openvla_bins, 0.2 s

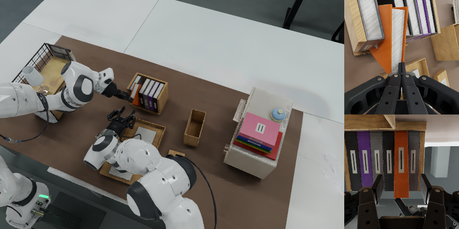R -220 -22 1270, 38 -68 63, -92 -33 19, 55. L -206 -73 1241, 64 34 68, 67 17 -72, 1. Camera 1189, 0 -50 -87

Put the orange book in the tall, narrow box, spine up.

134 120 138 130 129 128 161 128 127 128 128 128 128 4
